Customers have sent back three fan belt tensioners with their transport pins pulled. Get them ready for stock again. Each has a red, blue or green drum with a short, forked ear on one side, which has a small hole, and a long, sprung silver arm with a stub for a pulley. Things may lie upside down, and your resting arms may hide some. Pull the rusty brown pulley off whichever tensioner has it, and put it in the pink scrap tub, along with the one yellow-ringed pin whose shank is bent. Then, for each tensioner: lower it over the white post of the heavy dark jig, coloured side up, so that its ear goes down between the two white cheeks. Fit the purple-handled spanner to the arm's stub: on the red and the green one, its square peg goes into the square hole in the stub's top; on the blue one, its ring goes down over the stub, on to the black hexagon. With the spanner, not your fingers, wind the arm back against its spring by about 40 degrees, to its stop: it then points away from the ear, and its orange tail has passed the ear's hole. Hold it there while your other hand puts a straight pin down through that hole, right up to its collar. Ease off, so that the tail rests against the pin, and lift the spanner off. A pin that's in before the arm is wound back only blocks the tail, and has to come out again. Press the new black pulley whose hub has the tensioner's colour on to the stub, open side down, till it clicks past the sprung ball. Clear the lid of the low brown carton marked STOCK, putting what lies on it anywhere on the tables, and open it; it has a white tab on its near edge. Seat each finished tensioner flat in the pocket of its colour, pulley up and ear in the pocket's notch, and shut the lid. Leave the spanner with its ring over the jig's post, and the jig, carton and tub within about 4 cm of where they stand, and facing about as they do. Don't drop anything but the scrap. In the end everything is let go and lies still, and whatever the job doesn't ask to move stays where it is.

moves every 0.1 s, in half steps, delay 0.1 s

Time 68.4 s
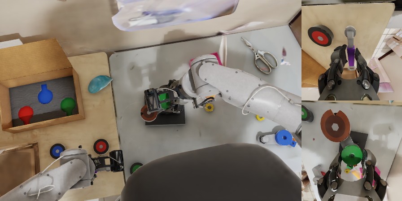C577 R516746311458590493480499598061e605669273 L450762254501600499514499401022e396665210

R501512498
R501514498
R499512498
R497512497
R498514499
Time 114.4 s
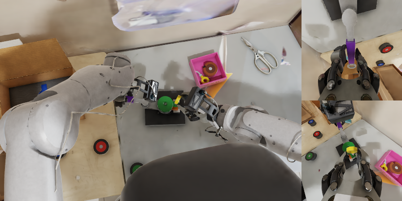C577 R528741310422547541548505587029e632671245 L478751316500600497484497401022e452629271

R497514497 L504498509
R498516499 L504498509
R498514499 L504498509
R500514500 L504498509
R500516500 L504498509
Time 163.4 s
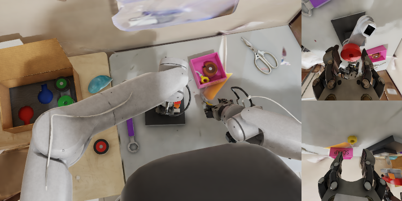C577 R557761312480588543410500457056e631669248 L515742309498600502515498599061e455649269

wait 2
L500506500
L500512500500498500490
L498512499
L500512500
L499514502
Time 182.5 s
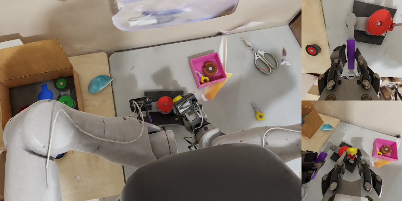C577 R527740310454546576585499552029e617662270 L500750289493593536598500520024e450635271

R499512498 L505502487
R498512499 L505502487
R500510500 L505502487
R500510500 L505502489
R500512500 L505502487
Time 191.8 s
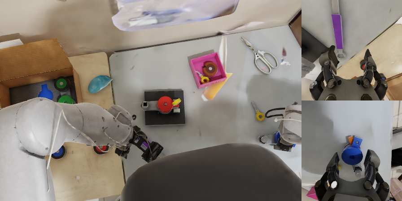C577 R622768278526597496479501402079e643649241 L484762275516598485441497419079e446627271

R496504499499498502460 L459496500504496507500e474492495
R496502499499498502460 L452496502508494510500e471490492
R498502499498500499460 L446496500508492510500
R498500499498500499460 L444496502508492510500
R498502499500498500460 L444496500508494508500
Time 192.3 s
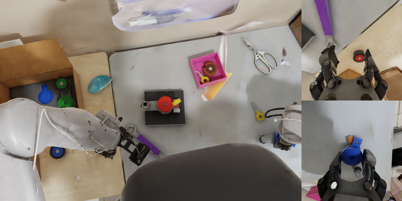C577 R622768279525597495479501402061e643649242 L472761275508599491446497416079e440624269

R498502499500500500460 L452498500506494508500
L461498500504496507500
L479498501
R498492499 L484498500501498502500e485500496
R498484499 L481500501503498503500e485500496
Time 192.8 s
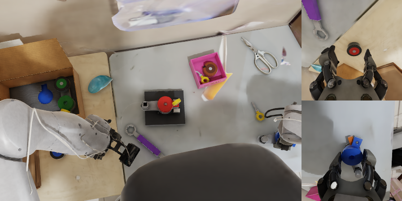C577 R622768278526597495480501402061e643649242 L463760275503600496449498414079e436622268

R500480500 L484500500
R499480504 L485500496501498502500
R499480504 L484500498
R498482506 L485500500503498503500
R498482506 L485498502
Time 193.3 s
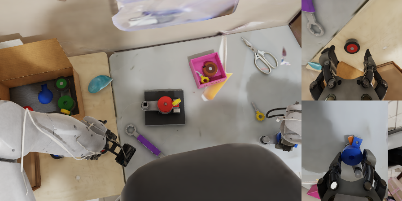C577 R622765278526597495480500402061e644647240 L459761275501600498450499413079e434622267

R498486506 L488498499
R499490504 L494498500
R499494504
R499496504
R497496503
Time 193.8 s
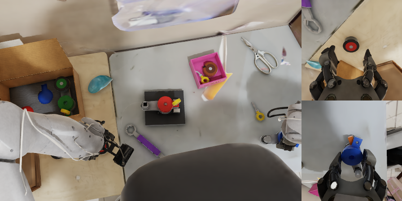C577 R622763278526597495480500402061e644646239 L457760275500600499450499413079e433622267

R497496503
R499498504
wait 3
L498518499
L498534501499502502500
L499540498
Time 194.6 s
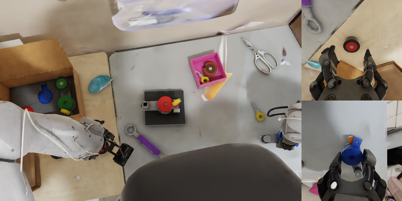C577 R622762278526597495480500402061e644646239 L457762276500600500451500413079e434623267

L501538496
L501528496
L501518498
L501510498500500500460
L501504498500500500460
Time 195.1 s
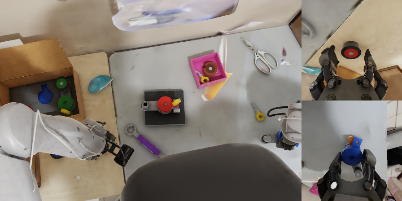C577 R622762278526597495480500402061e644646239 L457769275500600499450499413073e435630268

L501502498500500500460
L500502500499500502460
L500502500499500502460
L500502500500500500460
L500478500
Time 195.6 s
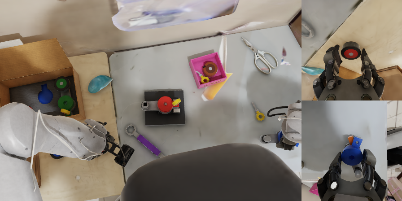C577 R622762278526597495480500402061e644646239 L457769275499600499450499413059e435629268

L500454500
L499464504
L499486504e487492495
Le488502497
hold
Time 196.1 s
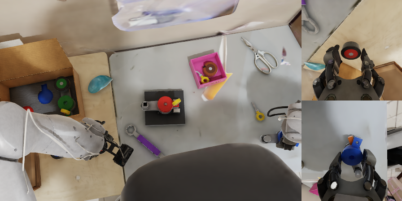C577 R622762278526597495480500402061e644646239 L456763275499600499450499413059e434624267

hold
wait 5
L527472524500490500490
L554442547500478500490
L573426569504474499490
L571426568504474499490
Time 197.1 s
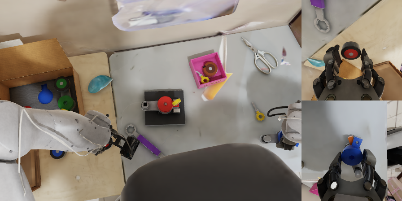C577 R622762278526597495480500402061e644646239 L463756280499600498460497408059e435621267

L572432566502474499490e513476499
L572438571502474499490e516486502
L570458564503476497490
L563476558505482497490
L555486550502484499490
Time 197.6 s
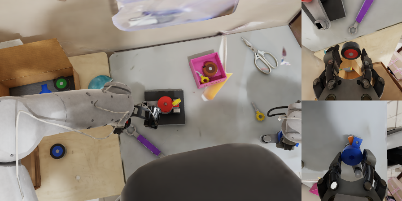C577 R622762278526597495480500402061e644646239 L480742295500600499483499402059e440617268

L554494545500482500490
L550498544500484500490
L544500536501488498490e525530507
L536500530502490499490e517528505
L528502520500492500490
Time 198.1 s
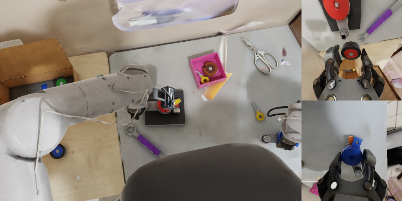C577 R622762278526597495480500402061e644646239 L491741306500600499496499400059e448622270

L521508514
L515512512500496500490
L512514509
L513512507501496498490
L511510507
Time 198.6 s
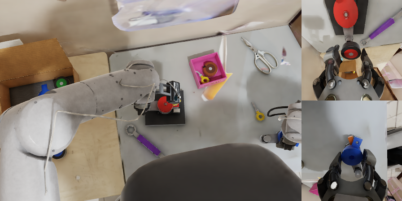C577 R622762278526597495480500402061e644646239 L495743309500600499500499400059e451626271

L511510507
L513510507500498500490
L511508507
L507504504
hold
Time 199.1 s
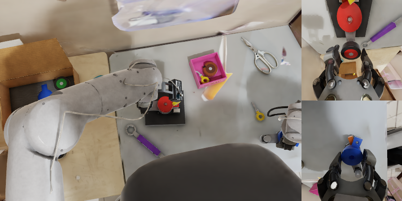C577 R622762278526597495480500402061e644646239 L497745311501600499502499400059e454629271

hold
hold
L502506501
L502512501
L501514498
L498512499
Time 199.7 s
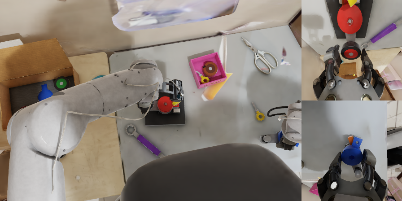C577 R622762278526597495480500402061e644646239 L498747311501600499502499400059e454630271

L498510501
L498508501
L498508499
L498506499
hold
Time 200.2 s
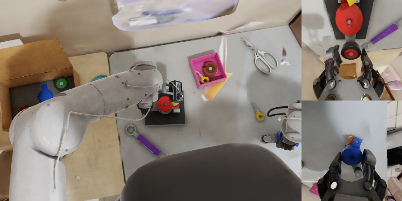C577 R622762278526597495480500402061e644646239 L497749310501600499502499400059e455632271

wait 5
L500504500
L498506501
L498508499
L500508500
L500508500
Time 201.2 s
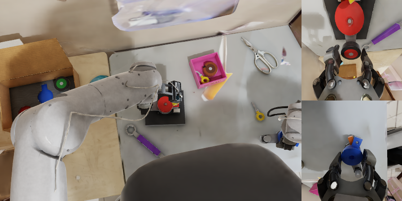C577 R622762278526597495480500402061e644646239 L497750311501600499502499400059e455633271

L500510500
L500512500
L500512500
L500506500
hold
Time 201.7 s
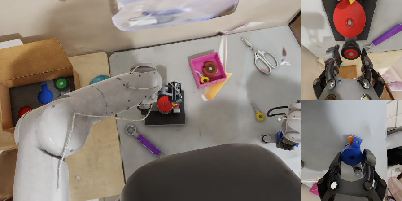C577 R622762278526597495480500402061e644646239 L497753311501600499502499400059e456635271

hold
hold
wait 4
L501502498500498500520
L501502498500498500520
L501502498500500500517
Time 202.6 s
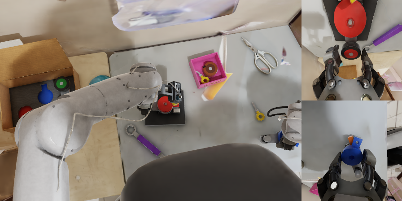C577 R622762278526597495480500402061e644646239 L497753311501600499503499400067e456635271

hold
hold
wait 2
L500476500
L500452500
L529462508
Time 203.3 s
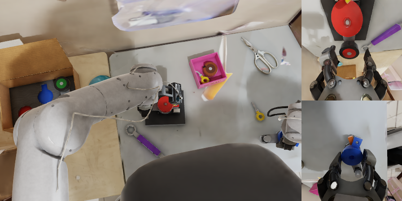C577 R622762278526597495480500402061e644646239 L497751310501600499502499400077e456634271

L560484507500498500500
L566498499
L560504499501498498500e528534497
L549506501e522538495
L548508498
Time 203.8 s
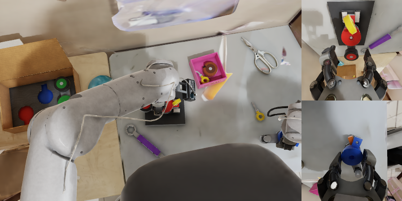C577 R622762278526597495480500402061e644646239 L509747311500600500504500400078e462635271

L537506499
L521512499
L509518498
L502520499e497530495
L500518500e495530495
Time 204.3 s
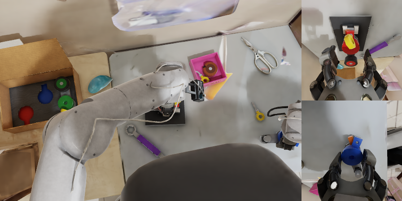C577 R622762278526597495480500402061e644646239 L515750311500600500504500400078e466640270

L502516499
L500514500
L502514501
L502510499
L500506500
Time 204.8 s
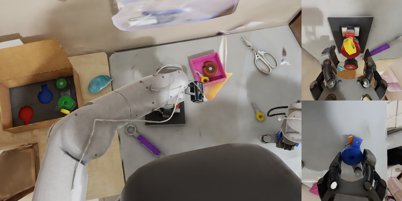C577 R622762278526597495480500402061e644646239 L515754311501600500504500400078e466645269

Le494510498
hold
hold
hold
hold
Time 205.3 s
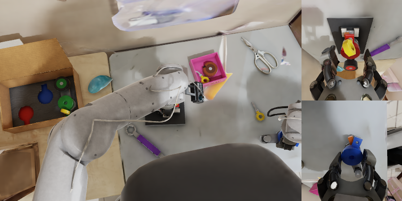C577 R622762278526597495480500402061e644646239 L515754311501600499504499400078e466646269

hold
hold
hold
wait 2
L498504501498498499500
L497508503
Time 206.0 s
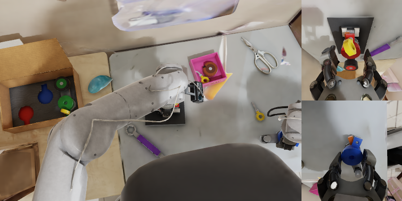C577 R622762278526597495480500402061e644646239 L515755311501600499504499400078e466647269

L499512502
L504514499
L502512499
L501506498499500502460
L502502499499500502460
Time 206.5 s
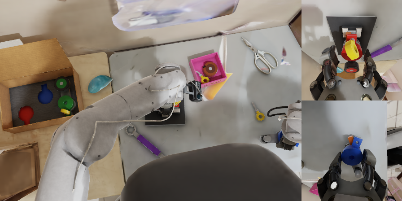C577 R622762278526597495480500402061e644646239 L514757312501600499505499400071e467649268

L502500499500502500460e494508498
L501500502502500499460e492506498
L503500503501498498460
L501500502500500500460
L501494502
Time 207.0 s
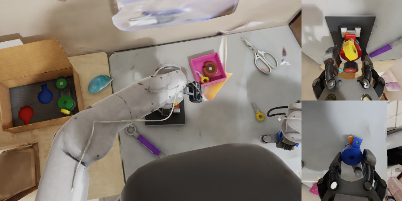C577 R622762278526597495480500402061e644646239 L514757311500600498505498400061e466650268

L503488503
L503484503
L503482503
L503482503
L503484503e485498502
